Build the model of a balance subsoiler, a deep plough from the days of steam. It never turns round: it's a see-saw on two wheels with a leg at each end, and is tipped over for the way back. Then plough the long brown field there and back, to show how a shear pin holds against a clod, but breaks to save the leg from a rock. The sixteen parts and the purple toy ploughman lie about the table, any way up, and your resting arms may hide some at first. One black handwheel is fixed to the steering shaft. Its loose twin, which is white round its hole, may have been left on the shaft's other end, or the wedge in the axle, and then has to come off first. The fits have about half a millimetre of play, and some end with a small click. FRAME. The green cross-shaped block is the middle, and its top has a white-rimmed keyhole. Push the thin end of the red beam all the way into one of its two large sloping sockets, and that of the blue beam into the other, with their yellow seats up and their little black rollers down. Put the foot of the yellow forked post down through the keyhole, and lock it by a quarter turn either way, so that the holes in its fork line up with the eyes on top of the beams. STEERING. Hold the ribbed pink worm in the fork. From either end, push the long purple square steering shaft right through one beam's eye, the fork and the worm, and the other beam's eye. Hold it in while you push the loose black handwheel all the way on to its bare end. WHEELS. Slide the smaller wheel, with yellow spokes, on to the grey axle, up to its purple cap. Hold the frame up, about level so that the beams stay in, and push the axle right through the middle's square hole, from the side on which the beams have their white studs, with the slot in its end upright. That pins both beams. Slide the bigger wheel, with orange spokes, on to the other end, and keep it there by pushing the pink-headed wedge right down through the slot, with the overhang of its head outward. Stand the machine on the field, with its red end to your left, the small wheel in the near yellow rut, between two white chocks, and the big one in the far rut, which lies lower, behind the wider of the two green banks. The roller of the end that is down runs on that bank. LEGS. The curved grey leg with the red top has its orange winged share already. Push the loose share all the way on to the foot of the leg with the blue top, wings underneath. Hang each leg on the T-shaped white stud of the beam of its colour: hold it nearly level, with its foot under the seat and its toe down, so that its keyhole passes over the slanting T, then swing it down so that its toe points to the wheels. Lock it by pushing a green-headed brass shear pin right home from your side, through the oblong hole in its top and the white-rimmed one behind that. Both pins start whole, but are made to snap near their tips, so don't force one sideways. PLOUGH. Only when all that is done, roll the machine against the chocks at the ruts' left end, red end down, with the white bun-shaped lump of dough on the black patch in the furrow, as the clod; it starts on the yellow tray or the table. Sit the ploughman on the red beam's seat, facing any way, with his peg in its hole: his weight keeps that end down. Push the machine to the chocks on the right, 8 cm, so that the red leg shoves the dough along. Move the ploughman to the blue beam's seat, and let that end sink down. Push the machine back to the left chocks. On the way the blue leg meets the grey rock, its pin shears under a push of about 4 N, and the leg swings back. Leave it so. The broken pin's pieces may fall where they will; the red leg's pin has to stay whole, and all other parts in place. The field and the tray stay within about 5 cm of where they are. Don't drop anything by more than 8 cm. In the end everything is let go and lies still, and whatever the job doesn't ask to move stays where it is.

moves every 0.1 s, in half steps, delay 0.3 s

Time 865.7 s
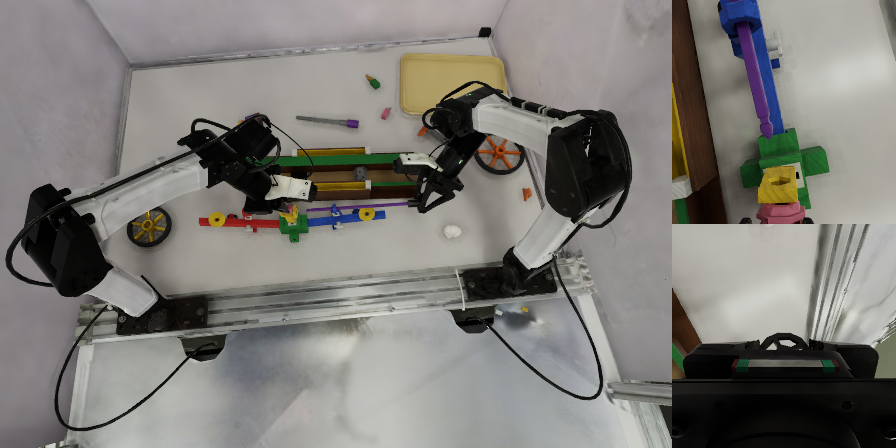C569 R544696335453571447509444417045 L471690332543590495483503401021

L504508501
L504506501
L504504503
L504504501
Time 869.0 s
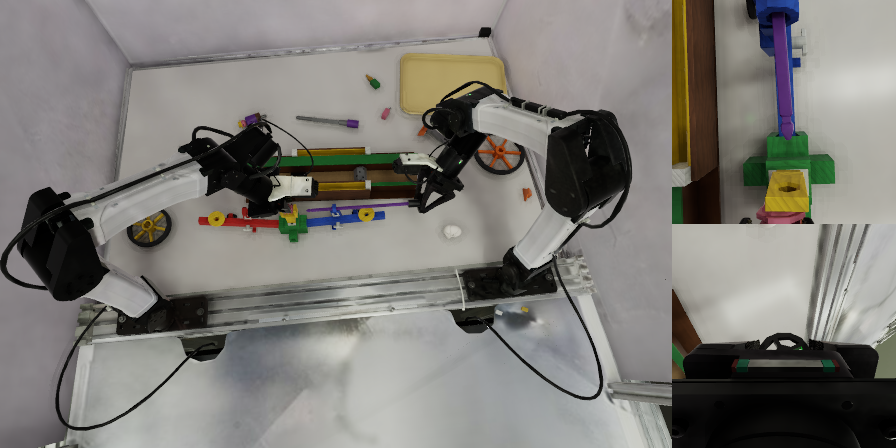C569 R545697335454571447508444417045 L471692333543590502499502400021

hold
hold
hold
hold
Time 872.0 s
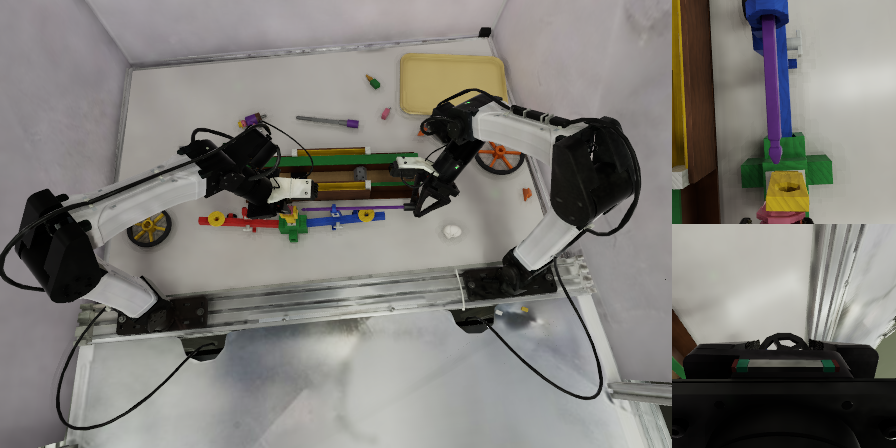C569 R542697333451571450505444417045 L471692332543590501496503400021

hold
hold
hold
hold
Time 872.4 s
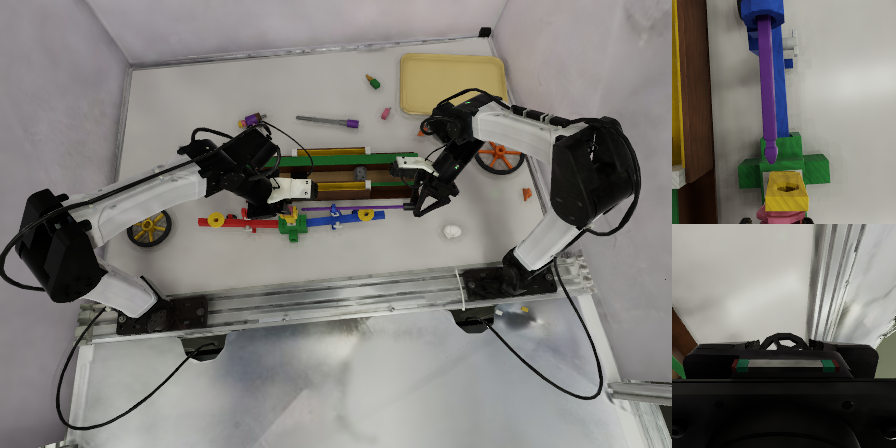C569 R542697333451571450505444417045 L471692332543590501496503400021

L503498504
L503498506
L503498504
L503498504
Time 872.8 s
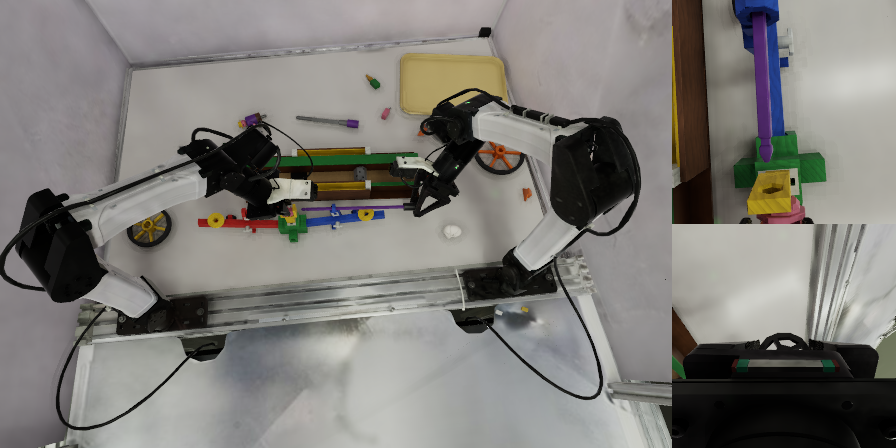C569 R542697333451571450505444417045 L471692331543590500496501400021

L503498504
L501498506
L501498506
L501500510
L502500514
L502502518502498500500
L502500512
L503498504504502499500
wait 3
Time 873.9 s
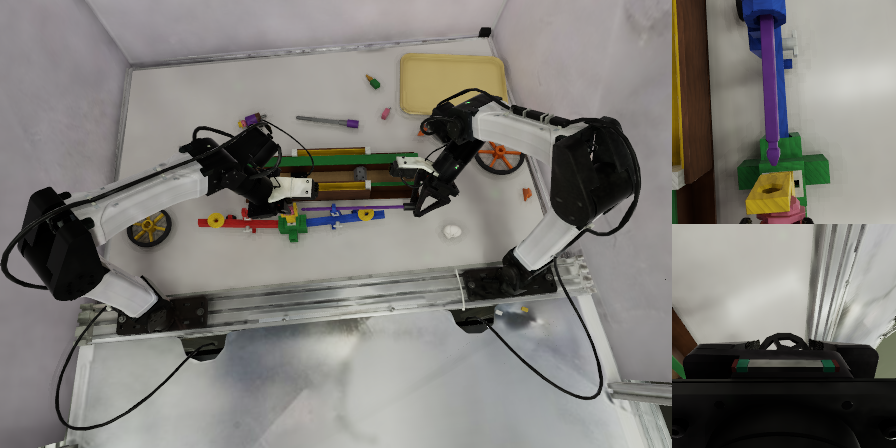C569 R542697333451571450505444417045 L471692332543590500496501400021

hold
hold
hold
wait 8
R498500500 L503500504502498500500
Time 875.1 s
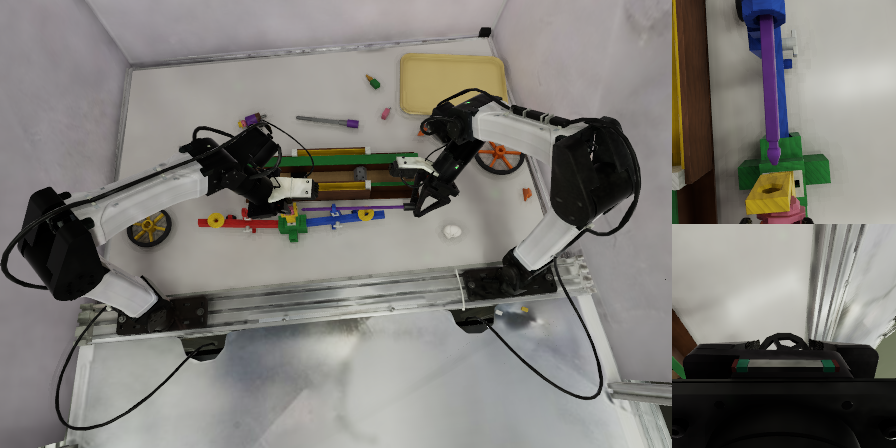C569 R542697333451571449505444417045 L471692332543590500496502400021

R494500501 L506500503502496500500
R490500501 L504500503
R488500500 L503500504
R484500500
R484502500 L500498502500500498500
R484502502
R484504502
R484502504
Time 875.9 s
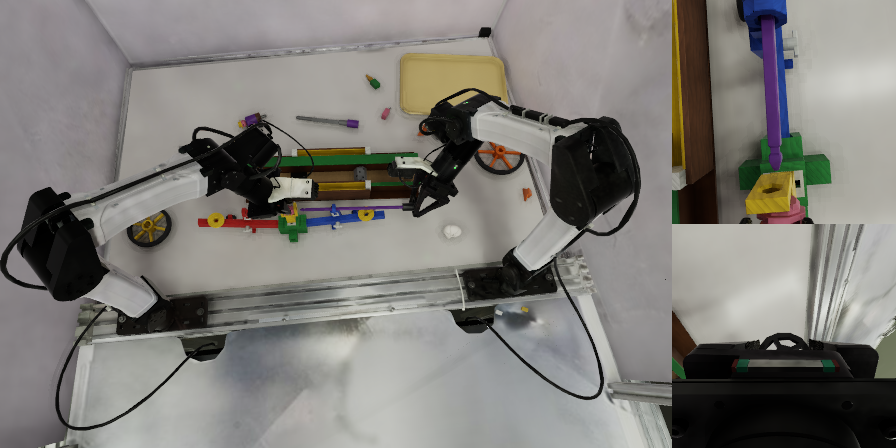C569 R541696333452571449504444417045 L471692332543590500496502400021

R484502504
R486502504
R488502504
R490502503
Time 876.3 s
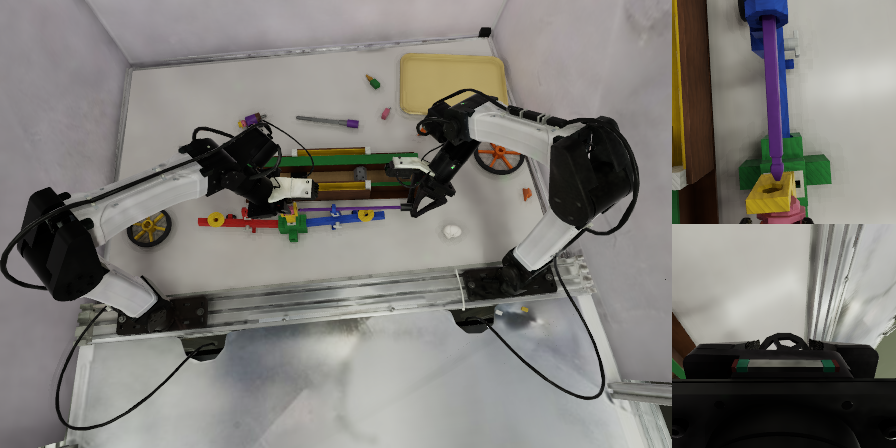C569 R540696333452571449504444418045 L471692332543590500496502400021

R490502503
R490502503
R492502503
R492502503
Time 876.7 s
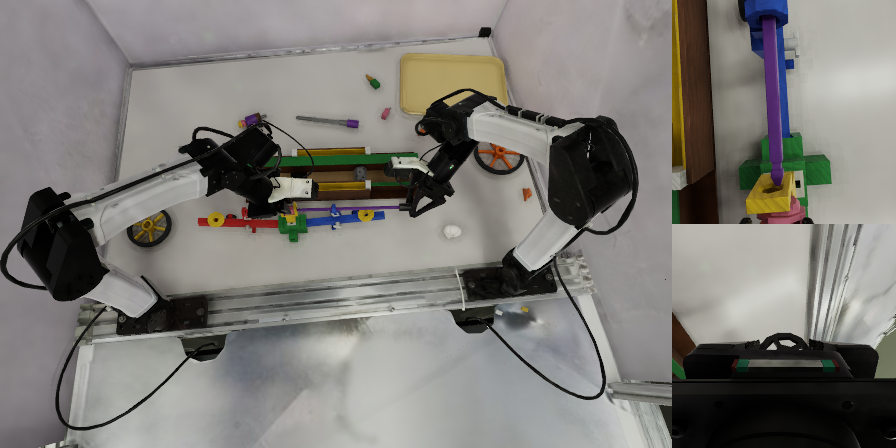C569 R539696333452571449504444418045 L471692332543590500496502400021

R492502503
R494502503
hold
hold
hold
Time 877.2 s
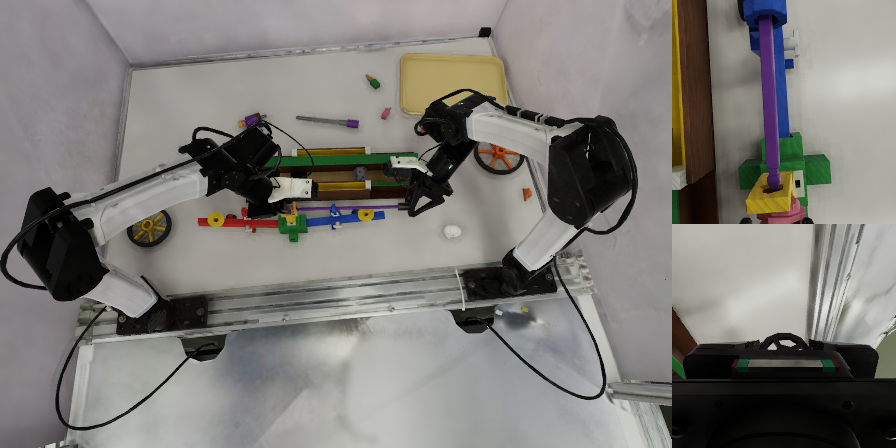C569 R538696333451571450504444417045 L471692332543590500496502400021

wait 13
R512502502499498496490 L498500500500504500500
R521504505499496494490 L496500501498506498500
R519504506499494494490 L497498508502504498500
R517504508501492496490 L498496514504500499500
R513504504501492496490 L495500507
R511504505503494496490 L492504499501496504500
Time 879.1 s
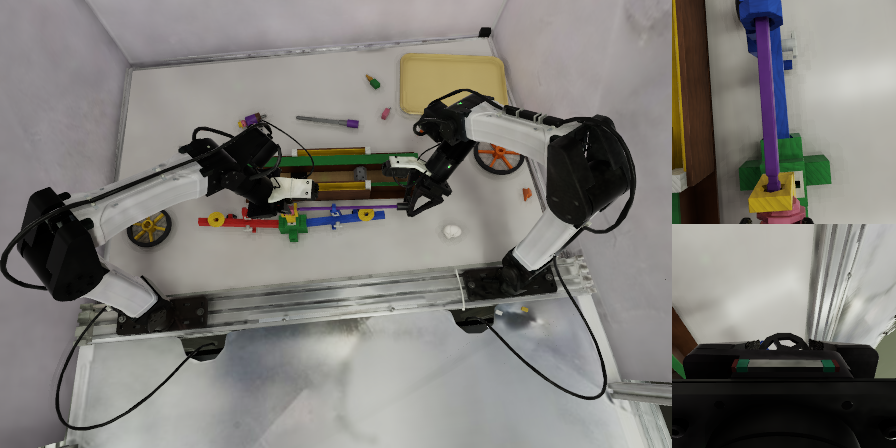C569 R538696333451571449505444417045 L472692332544590500494503400021

R508502503503494496490 L489508493499496504500
R503502504504494497490 L491506495
R496500503502496500490 L496504499497498504500
R490500501 L498502500
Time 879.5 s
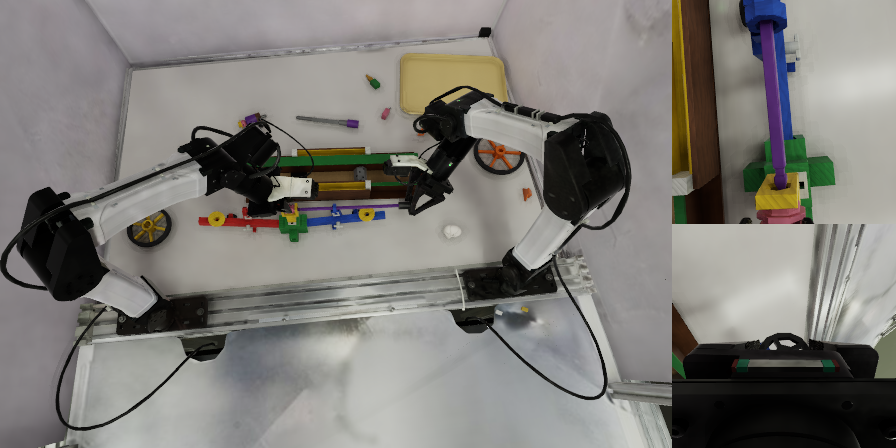C569 R539696334452571448506443418045 L472692333545590501494504400021

R492502499
R492502499
R492502499
R492502499 L496502501
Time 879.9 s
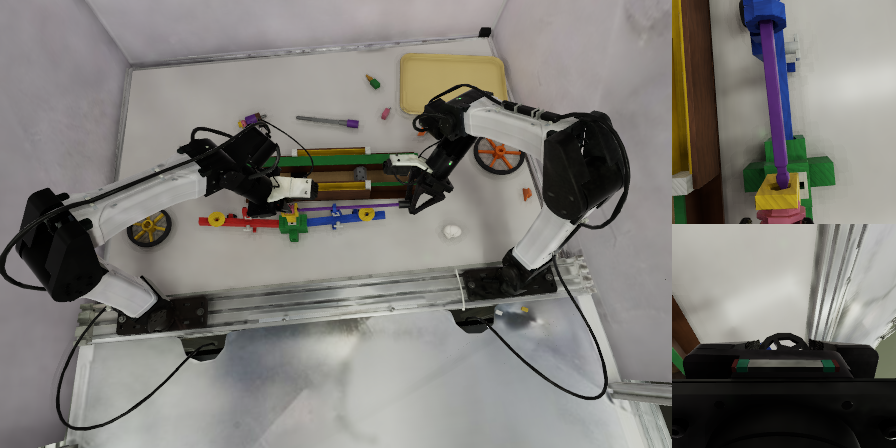C569 R539696335453571448507444417045 L472692333545589501494504400021

R492502499 L496502501
R494502499 L498502500
R494500499 L498504500
R496500499 L498504502
L496506501
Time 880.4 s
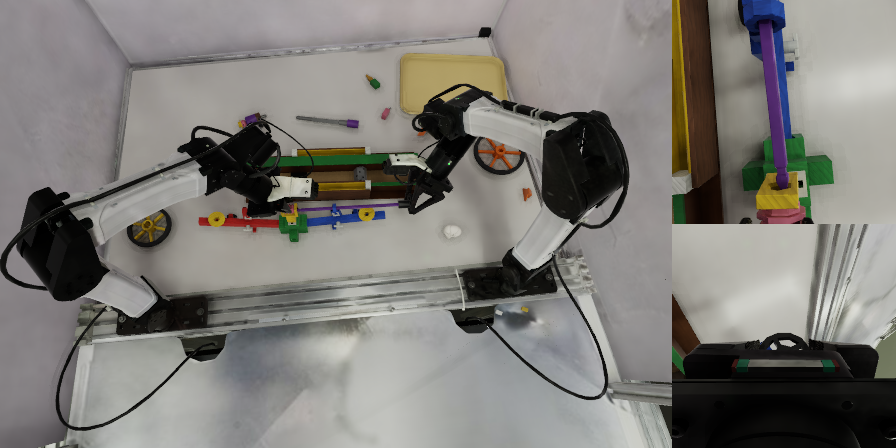C569 R539696335453571448507444417045 L472691332544590500494503400021

L496504501
L498504498
L498504498
L498504498
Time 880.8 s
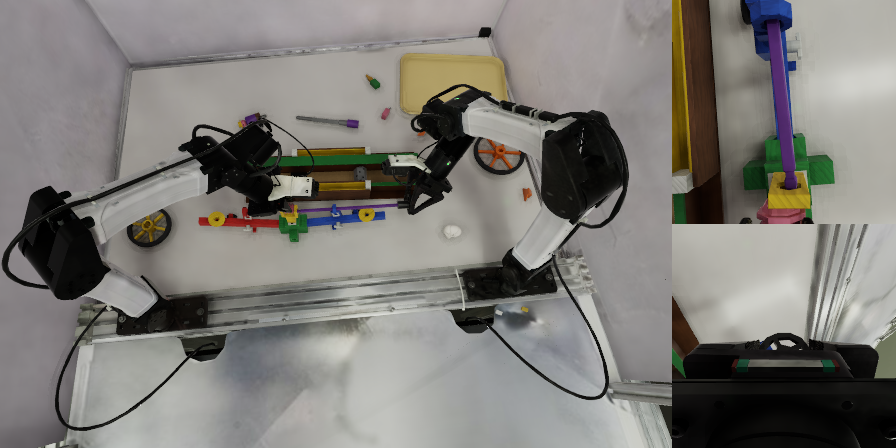C569 R538696334454571447508444417045 L472691333543590500494503400021

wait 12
R501500494498502502490
R500500488
R502500482496504503490
R502498482
R501498492500504502490
R500498502
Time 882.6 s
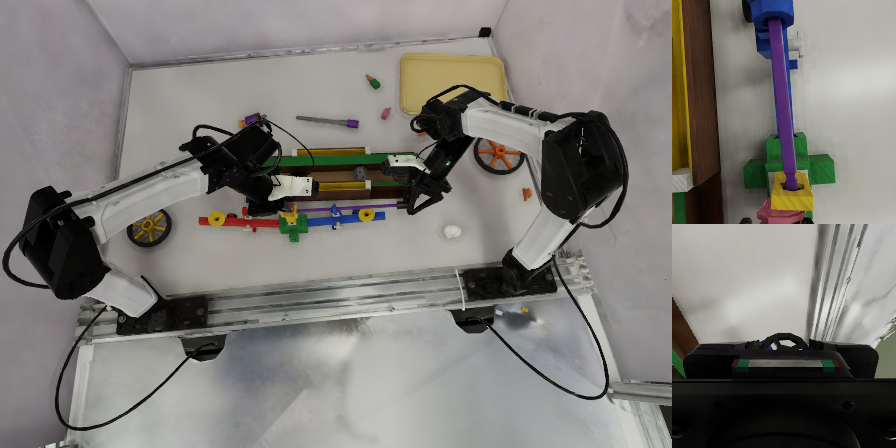C569 R538696334453571447507444418045 L472692333543590500495503400021

hold
hold
hold
hold
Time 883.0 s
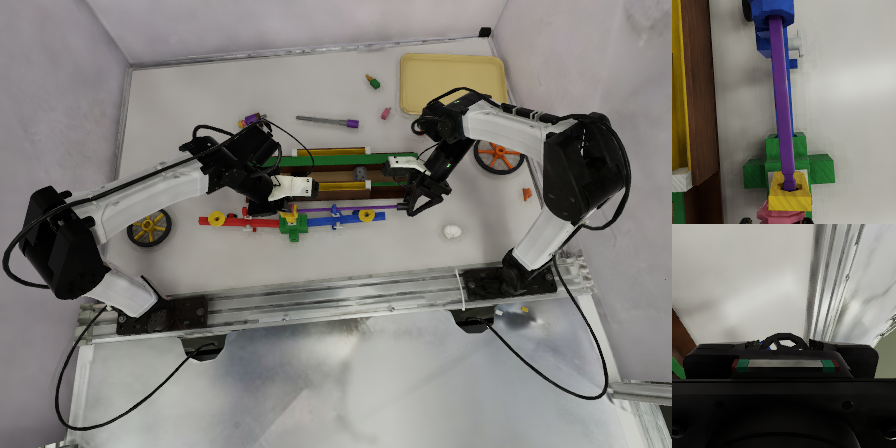C569 R538697333452571448506443418045 L472692333543590500495503400021

hold
R500498500502502502490 L499502492
L498502486
L496502486
R500498498502504500490 L497502492
L500500498
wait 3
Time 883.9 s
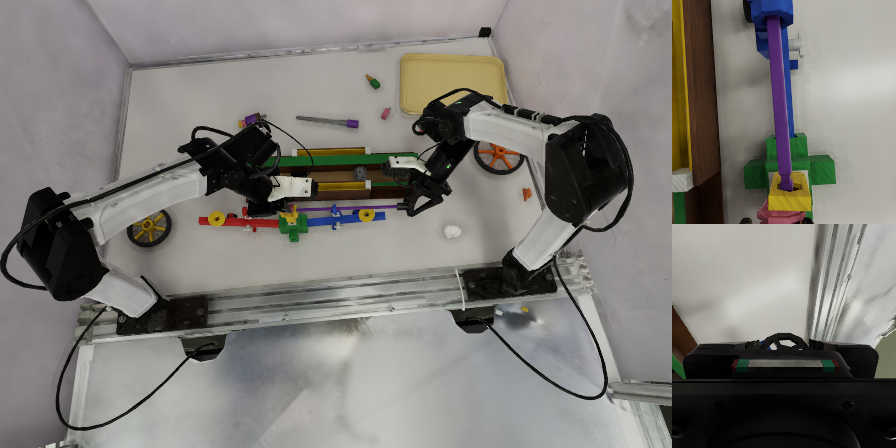C569 R538697333452571449506444417045 L472692333544590501495504400021

hold
R495500505 L500498498
R489500510 L500494500498502500500
R486498514 L500492500
R486498514 L500492500
R483498512 L502490500
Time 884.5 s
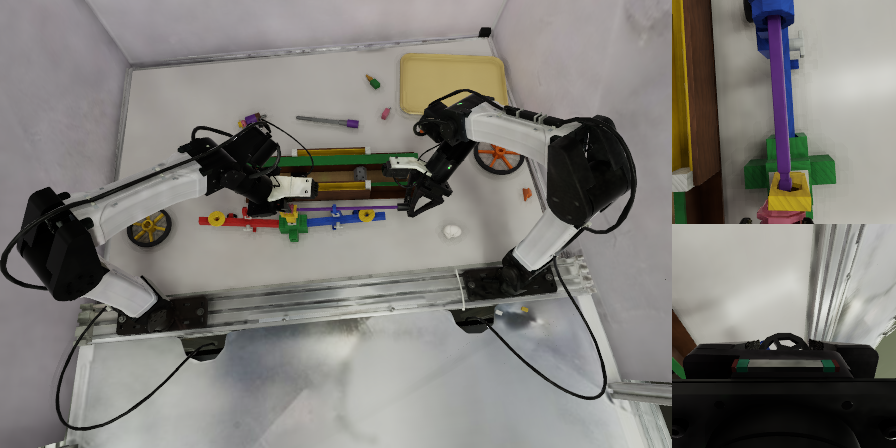C569 R538696333452571449505444417045 L472692333544590501495504400021

R483500512 L504490501
R482502513 L504494499
R479502511 L504500497
R479502511
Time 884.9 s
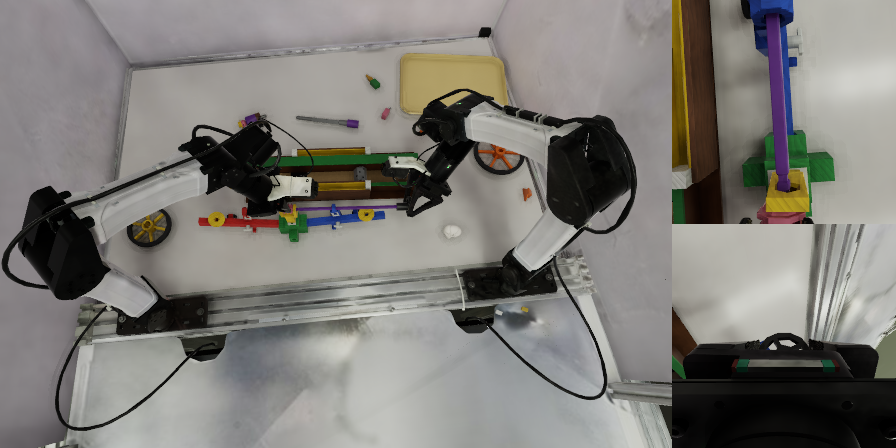C569 R538696333452571449505444417045 L471692333543591500495503400021

R480502513
R485504506
R488506502
R490506499
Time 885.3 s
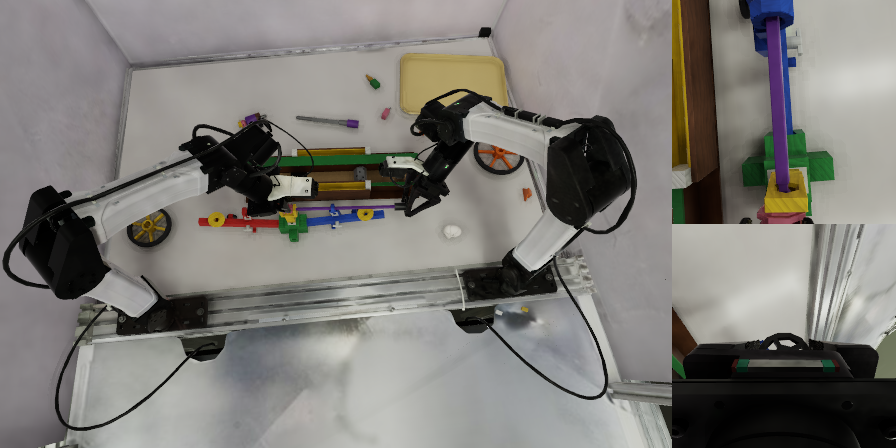C569 R537696333452572450504444417045 L471692333542591500495502400021

R490506499
R492504499
R492504499 L502498498500500498505
R494504501 L502496500
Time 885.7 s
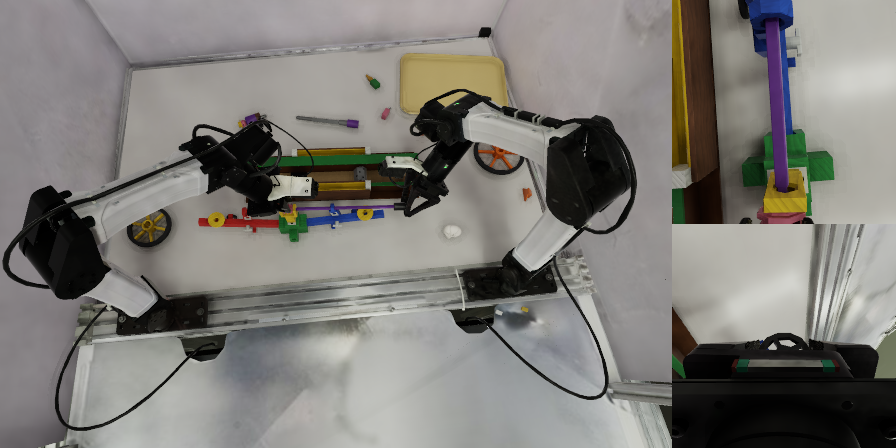C569 R536696333452572450504445417045 L471692333542591500495502400021

R494504501 L502496498
R494504499 L502496498
R494504499 L502496498
R496504499 L502496500
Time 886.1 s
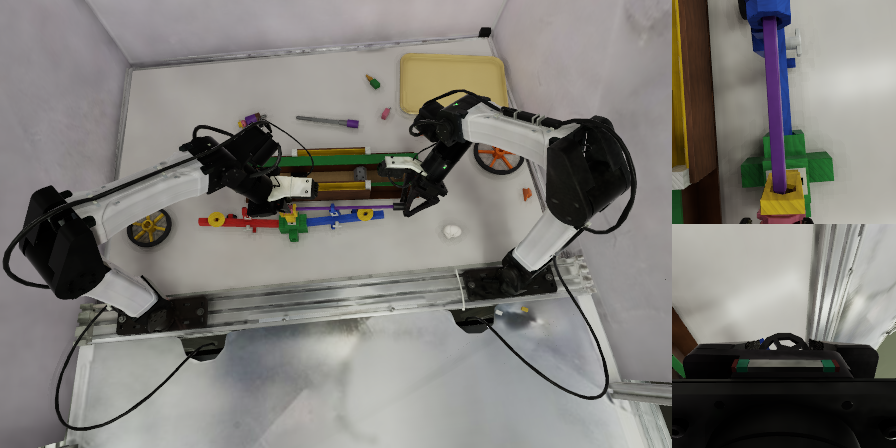C569 R536696333452572450504445417045 L471692333542591500495502400021

R496504499 L502496500
R494504499 L502496500
R494504499 L502496500
R494504499 L502496500
R496504499 L502496500
R496504499 L502496500
R494504499 L502496500
R496504499 L502496500
R496504499 L502496500
R496504499 L502496500
R496504499 L502496500
R496504499 L502496500
R496504499 L502496500
R496504499
R494504499
R496504499
R496504501
R500506498496500501490 L502496500
R505508495
R511510492494500501490 L502498500
R515512490494500499490 L504498501
R519512491494498497490 L504498501
R516506498496498499490 L503498504
R513502504500498500490 L503498504
R511498509 L503498504
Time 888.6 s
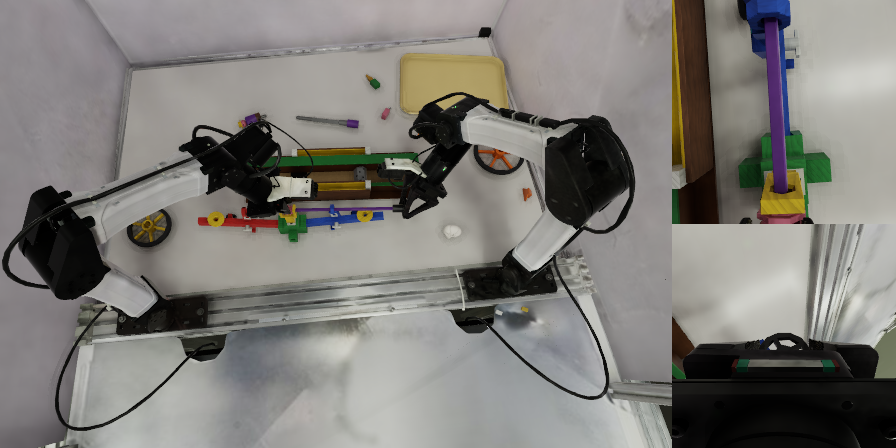C569 R535697332451570449504443418045 L471692332542591499495501400021

R512496511502498500490 L499500504
R513500504500496498490 L499500504
R512504500499496494490 L499500504
R514504498499496494490 L499500504
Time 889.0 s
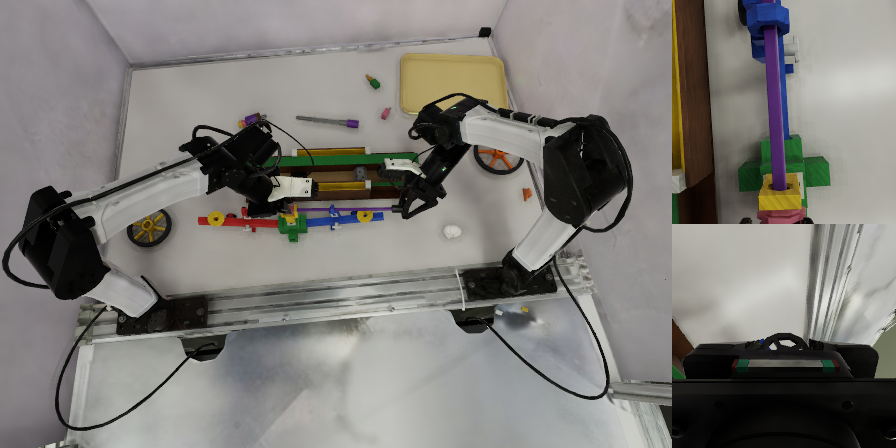C569 R535697332450569448505443418045 L472692332544590499495501400021

R512504500507496493490 L499500504
R512504502513496494490 L499500504
R506500501509496495490 L499500504
R504494501501496496490
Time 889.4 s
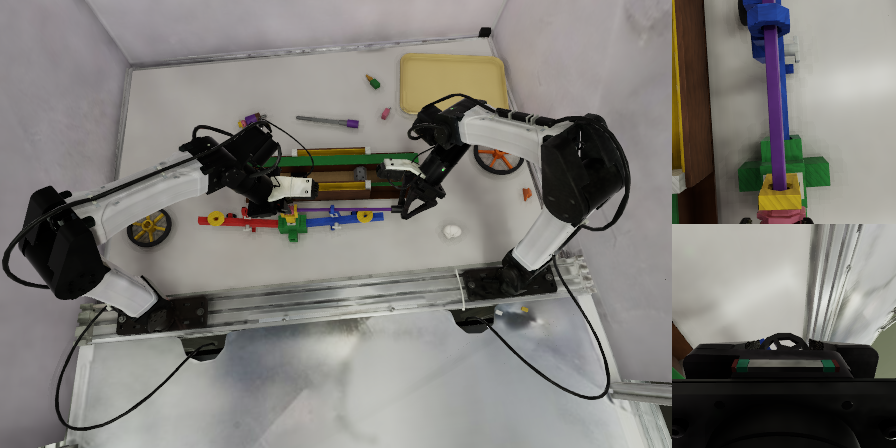C569 R535698332450569448505442419045 L472692332544590499495501400021

R506490499497498494490 L499500504
R504490503499498496490 L497500504
R499490508 L496500503
R501490508502498498490
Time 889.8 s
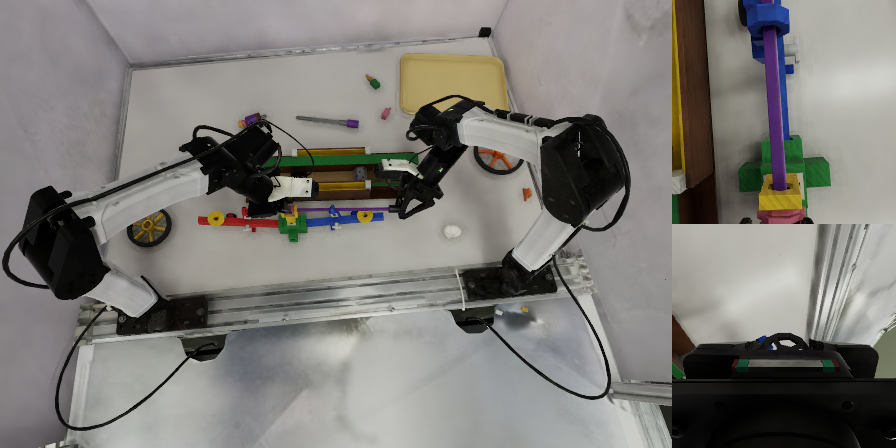C569 R533698332449569449506444418045 L472692332544590499494502400021

R501492508
R505492505
R505492505
R505492505
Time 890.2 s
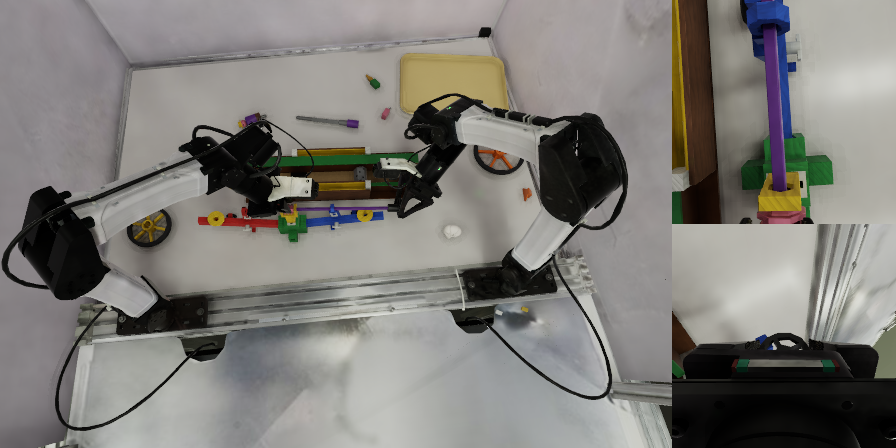C569 R533698333450569449506443418045 L471692333543590500495502400021

R505492505
R505492505
R504494503
R504496503
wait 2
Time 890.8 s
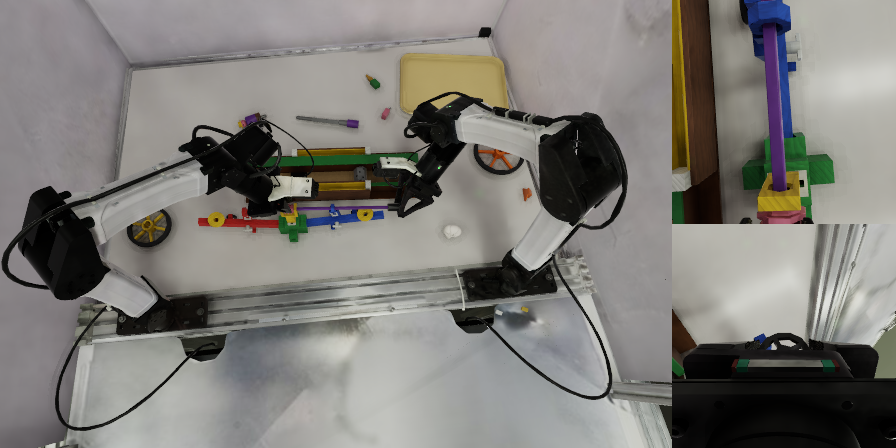C569 R533697333451570448506443418045 L472692333543590500495503400021

hold
hold
R498500500
R494500499
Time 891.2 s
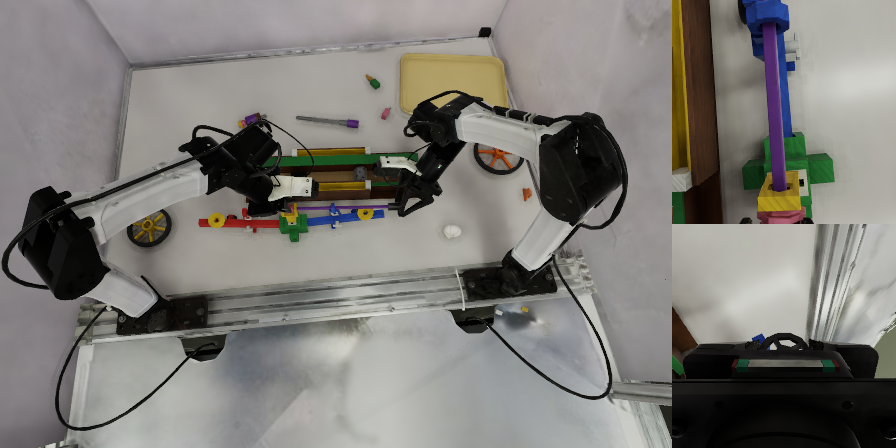C569 R533697333451570449506444418045 L472692333543590500495503400021

R490500499
R486500500
R482500500
R480502501
R476502501
R474502501502498502490
R472500502
R500500500500500500490 L504500501
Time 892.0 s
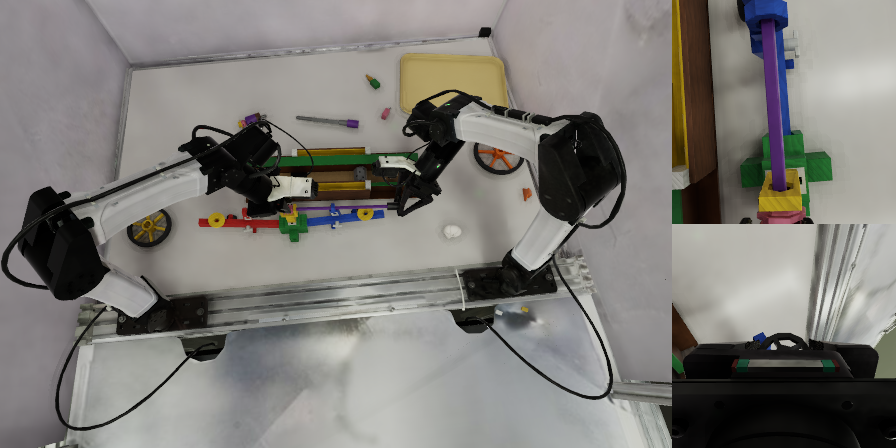C569 R533697333451571448506444417045 L471692332543590500495502400021

R500500500 L506500503
L508500503
L506500503
L506500503
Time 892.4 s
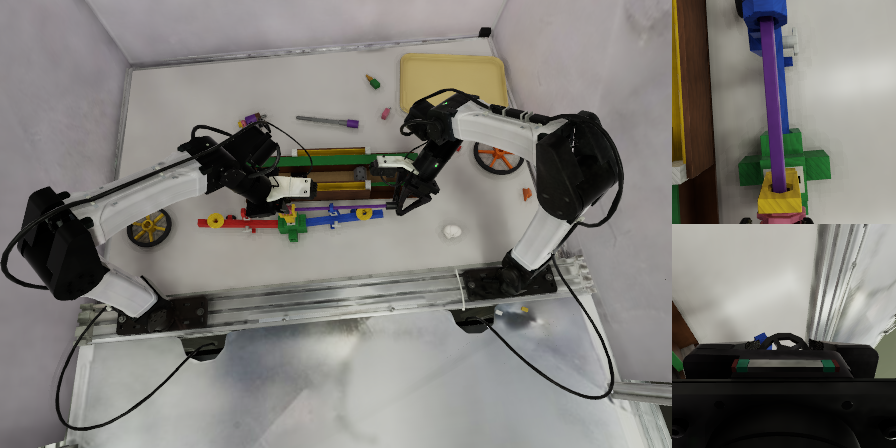C569 R532697334452571448507444417045 L470692332542591500496501400021

L501494504502500498514
L497490506502498500513
L496494503500498502511
L491502495499500504500
L484482498
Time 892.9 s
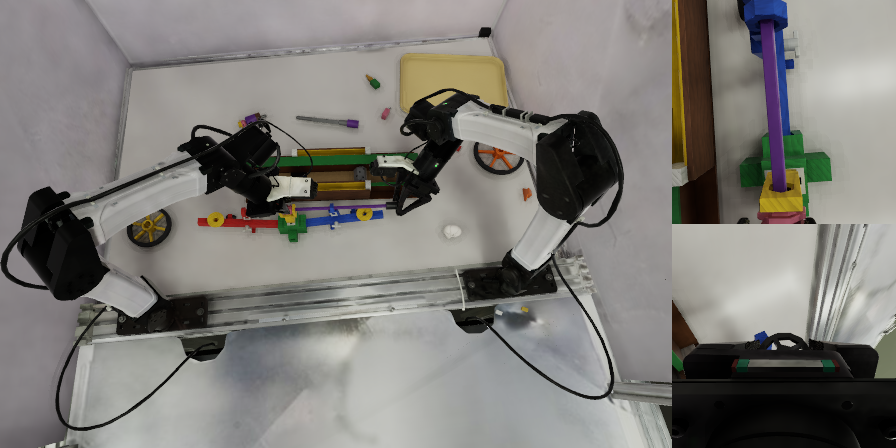C569 R532697334452571448507444417045 L471691332543590500495502400028

L478462501500502502500
L441452498494502499500
L406448492488502498500
L355460489478500485500
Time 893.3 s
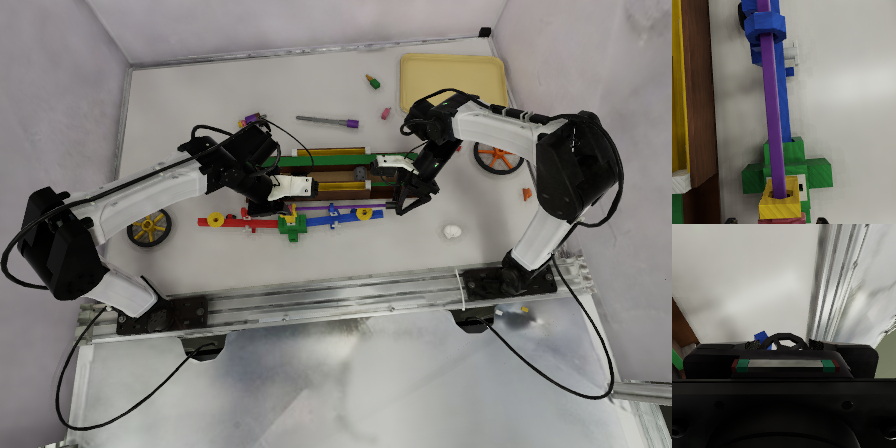C569 R532697334452571449507444417045 L472691332545590499494502400034

L330476480472502471500
L324504465479500450500
L336524453489500431500
L398532445499500432500
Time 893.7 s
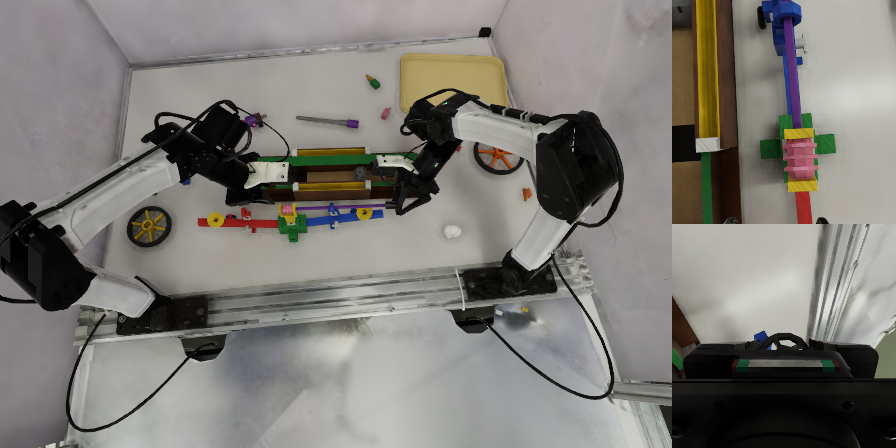C569 R532697334452571449507445417045 L460682336553585500496503400034

L453524452506498439500
L509514462507504459500
L529506478506504473500
L521500493502502486500
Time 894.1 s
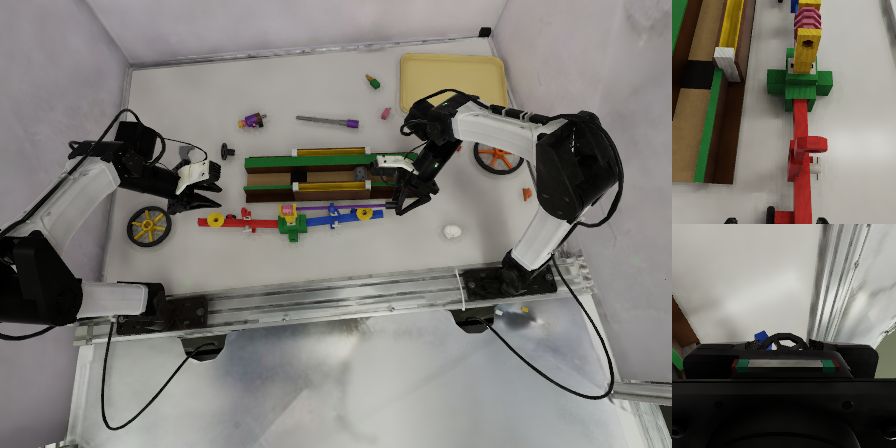C569 R532697334452571449507445417045 L434686334574568503506498400034

L513502494497500492500
L505504489489498495500
L502508484486498498500
L501508480482498498500
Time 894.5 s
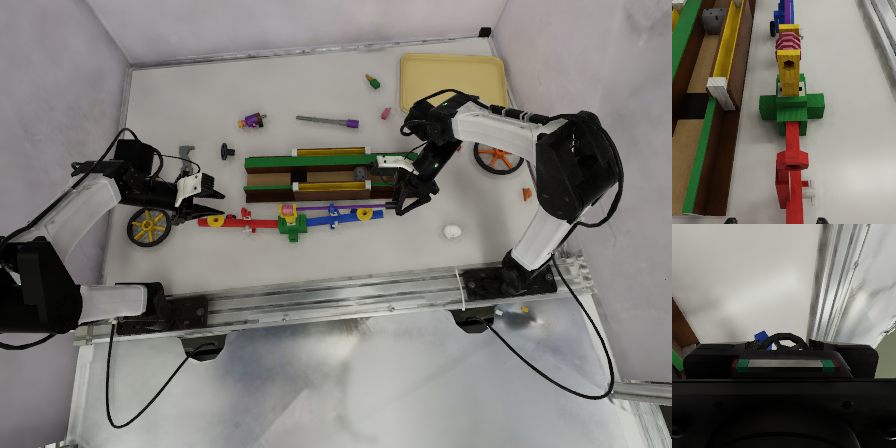C569 R532697334452571449507444417045 L437687333582557506503507400034

L501510480482498498500
L499510480482498498500
L500510482484498500500
L500508486488498500500
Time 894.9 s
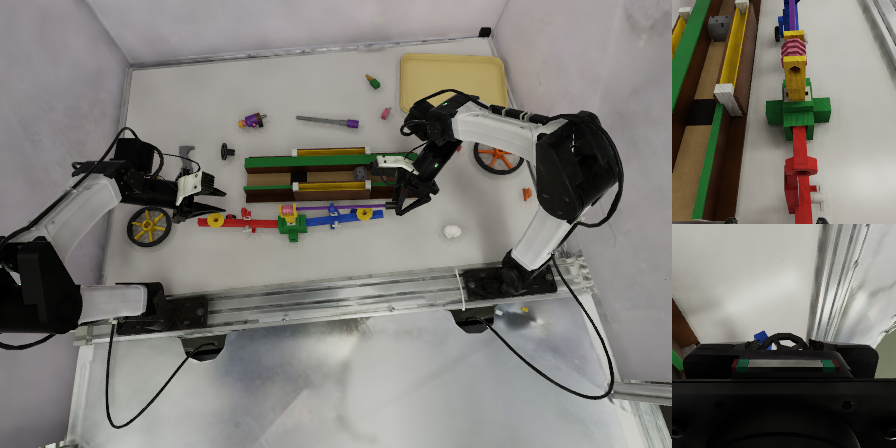C569 R532697334452571449507444417045 L437686333583556507503508400034

L499506492492498501500
L499504496
hold
hold
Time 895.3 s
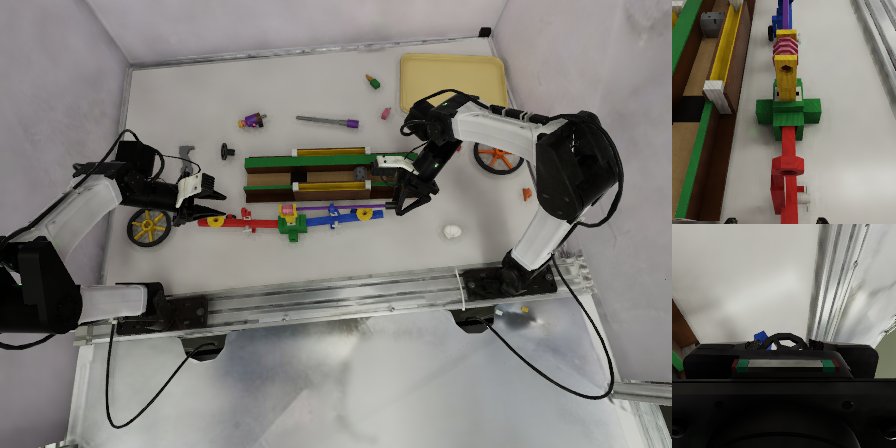C569 R532697334452571448507444417045 L437687331583556505504503400034

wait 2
L506510503501502504500
L515522504497502506500
L521524505499502506500
L519524510503498506500
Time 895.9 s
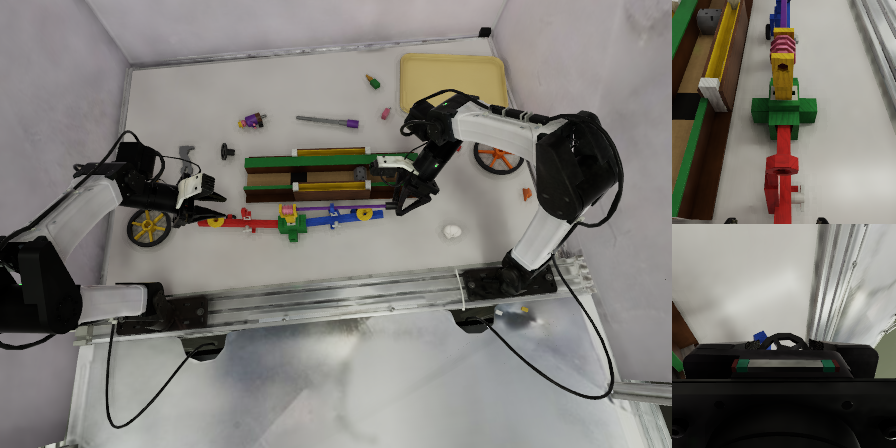C569 R532697334452571448506444417045 L437687331583556504505501400034

L518526514505496505500
L519530518505496507500
L511522519505496507500
L511520523507496507500
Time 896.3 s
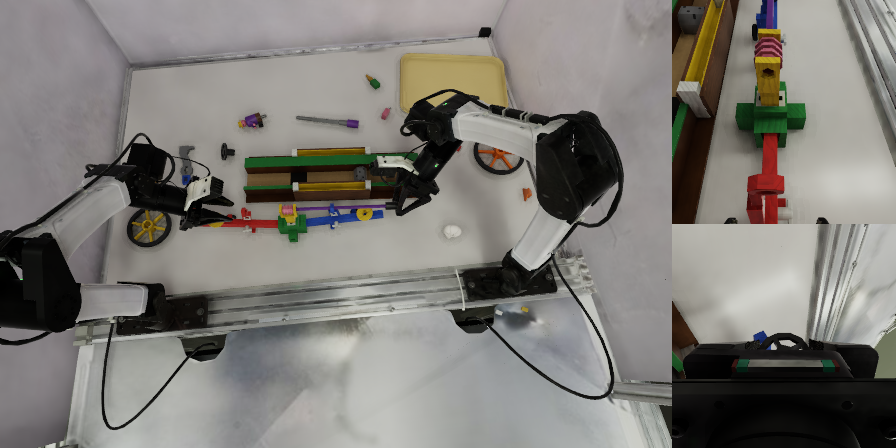C569 R532697334452571448506444417045 L442691329583556499502496400034

L509520523507494505500
L509518519509496505500
L508518517507496505500
L508518517507496507500
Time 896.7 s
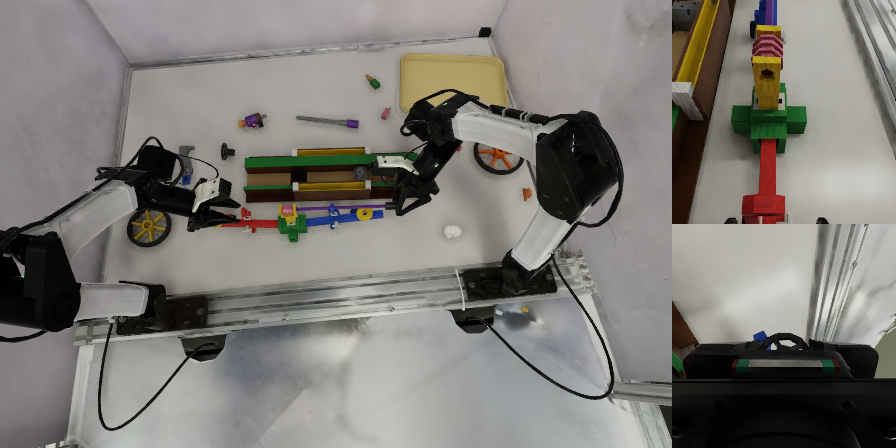C569 R532697334452571448506444417045 L444693329583556499502495400034

L506514517509496507500
L504512516509496507500
L500508518509496505500
L500498516510498503500
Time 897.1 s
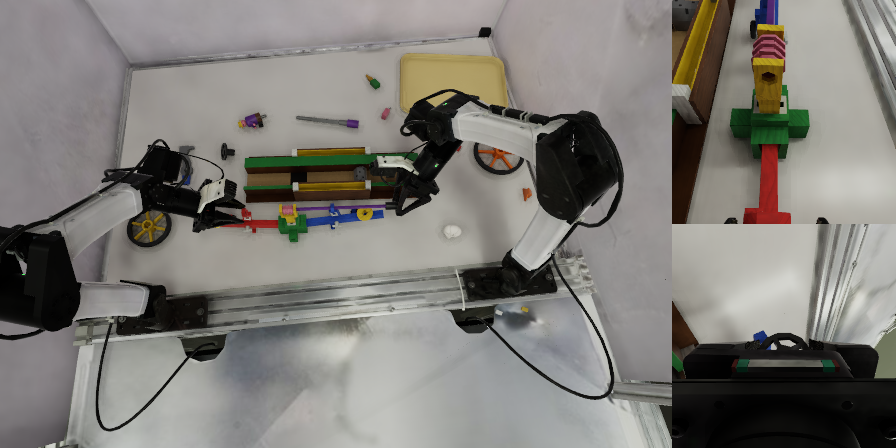C569 R532697334452571448506444417045 L446694329583556499502495400034

L502490512512498498500
L502492512512498498466
L502492512512500498466
L501492510512500498480
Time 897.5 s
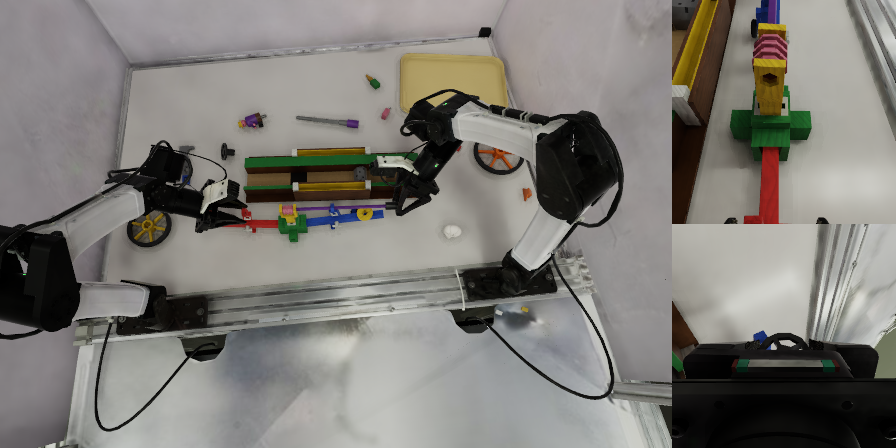C569 R532697334452571448506444417045 L447695329583556499503495400034

L501490510512500500480
L501490510512500500480
L501490510510500501490
L501492510510500501490
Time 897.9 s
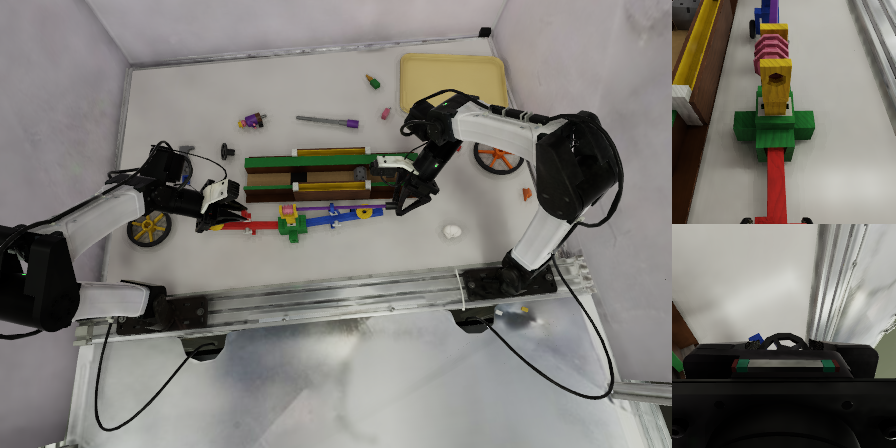C569 R532697334452571448506444418045 L447695330583556500503495400021

L501492510508500499490
L499492508508500499490
L501494508
L501494506
L501496504
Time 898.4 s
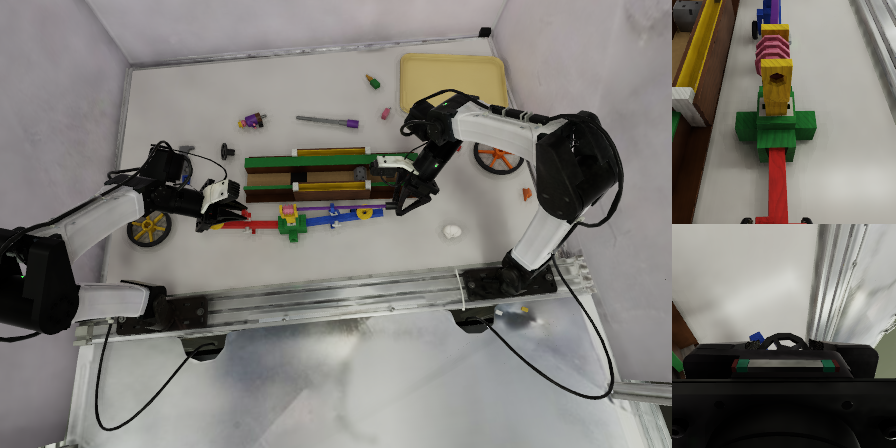C569 R532697334452571448506444418045 L447695330582557501503498400020

L500496502
L500496502
hold
hold
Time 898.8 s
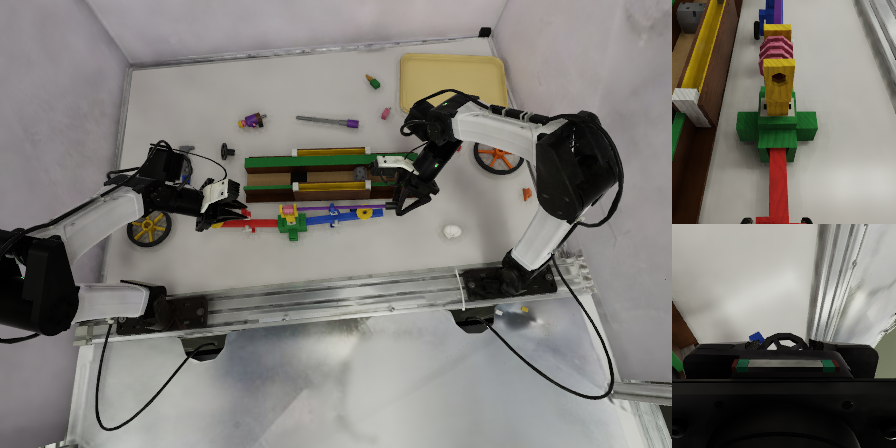C569 R532697334452571448506444417045 L447694331582557502503500400020

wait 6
R496500501 L504490503501502496490
R492498501500498502490 L507484507503502496490
R486498502 L510476511507504493490
R486498502 L510476511507504493490
R478496503503498506490 L510476511507504491490
R472494504503500508490 L511476509505504491490
R469494506503500508490 L511482505501502492490
R469494506503500506490 L508490499499502494490
R471494508 L506492499497500496490
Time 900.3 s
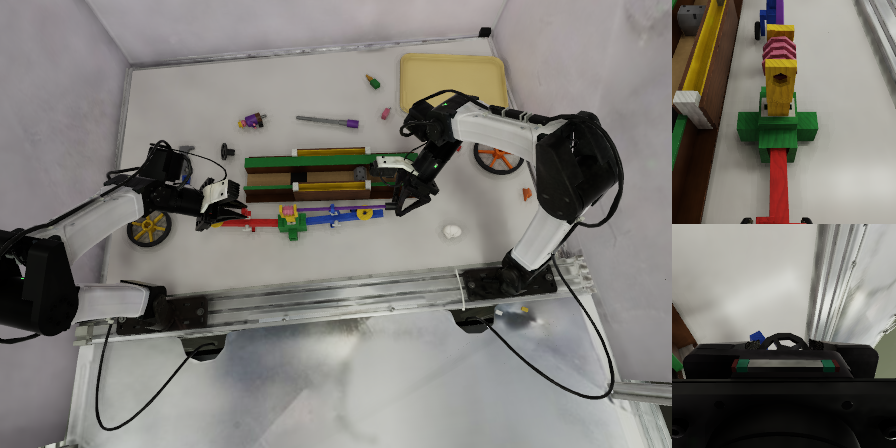C569 R531697333452571448507444417045 L447694331582557503502501400020

R469494508 L506492499
R467494508 L506492499
R463496509501500506490 L506494497
R459498510501500506490 L506494497
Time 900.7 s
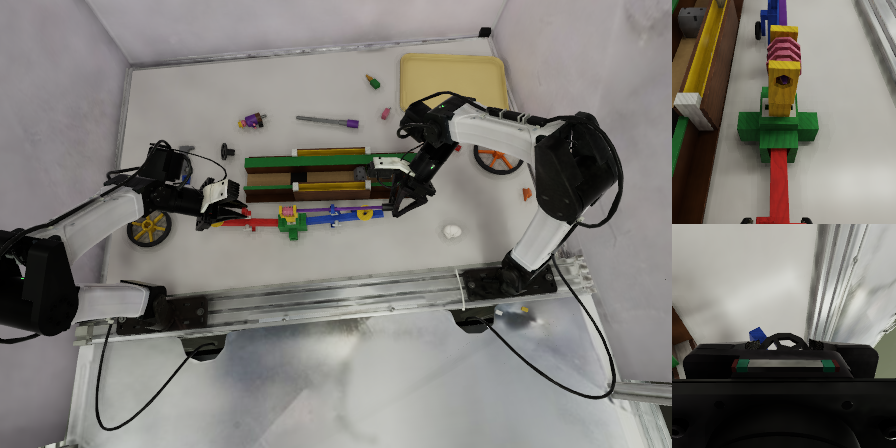C569 R529697333452571448507444417045 L447694331583556503502501400020

R457498512 L506496497
R453500512503500506490 L506496497
R453500510503500506490 L504496499
R455502510
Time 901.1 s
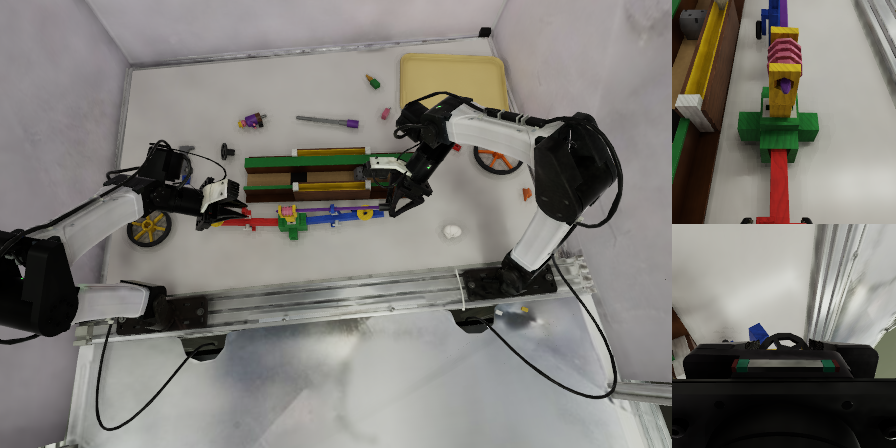C569 R527696333452571449507444417045 L447694331583556503502501400020

R457502512
R455504512
R455504512
R457504512
